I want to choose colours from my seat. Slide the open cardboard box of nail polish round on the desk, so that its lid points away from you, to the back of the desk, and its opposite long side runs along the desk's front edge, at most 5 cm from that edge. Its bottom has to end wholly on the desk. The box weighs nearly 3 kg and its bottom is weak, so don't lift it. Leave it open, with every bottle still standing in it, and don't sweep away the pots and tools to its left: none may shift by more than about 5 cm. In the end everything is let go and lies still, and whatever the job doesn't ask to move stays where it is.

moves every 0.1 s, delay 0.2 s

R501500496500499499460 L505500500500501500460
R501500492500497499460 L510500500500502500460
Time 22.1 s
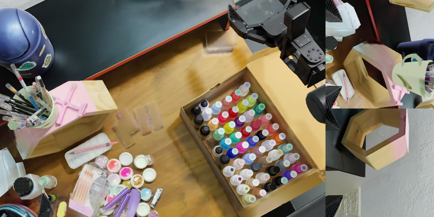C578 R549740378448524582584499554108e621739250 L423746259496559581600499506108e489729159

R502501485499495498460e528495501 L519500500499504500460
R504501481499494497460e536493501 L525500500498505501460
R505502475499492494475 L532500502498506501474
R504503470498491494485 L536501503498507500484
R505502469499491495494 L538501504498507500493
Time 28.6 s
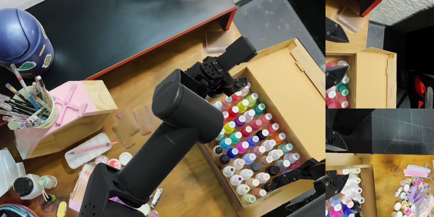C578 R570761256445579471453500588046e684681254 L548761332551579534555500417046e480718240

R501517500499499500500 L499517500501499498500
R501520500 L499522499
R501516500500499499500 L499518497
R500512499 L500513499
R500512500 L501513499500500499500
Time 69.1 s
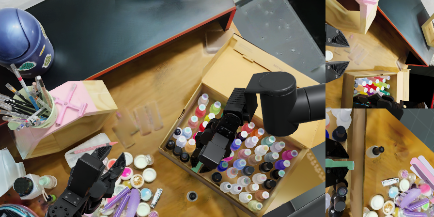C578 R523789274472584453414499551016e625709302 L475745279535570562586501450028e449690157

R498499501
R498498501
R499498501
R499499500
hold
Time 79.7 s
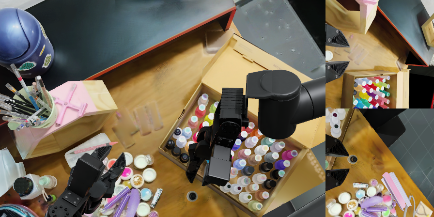C578 R521764263482586453403492522024e618703306 L475745279535570562586501450028e449690157

R499512484514486496500
R500513488513487496500e469498500
R501509493508491497500
R500509495506493498500
R500509499507493498500
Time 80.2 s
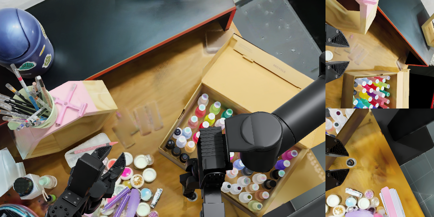C578 R520768255496596472400495497024e603701308 L475745279535570562586501450028e449690157

R501509498506493498500
R501508500505495498500
R501508500505496498500
R501508500505496499500
R501507500504496499500
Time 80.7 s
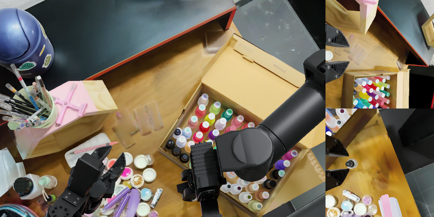C578 R520772255501598482401498486024e596700307 L475745279535570562586501450028e449690157

R501505500
hold
hold
hold
hold
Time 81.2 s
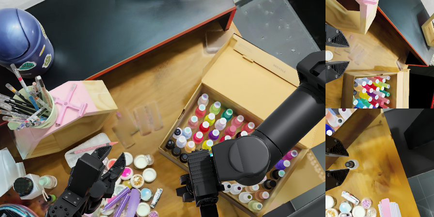C578 R520775255502599487402500482024e594699307 L475745279535570562586501450028e449690157

R500509500
R501515500
R502513499
R501511499
R500511499
R501511498
R501509498
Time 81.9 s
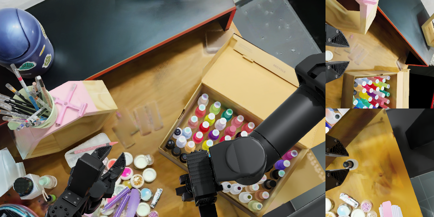C578 R520780255502599487402500482024e594701306 L475745279535570562586501450028e449690157

R500505499
R500505499e503508496
R500507499e503509495
R501508498
R501505500
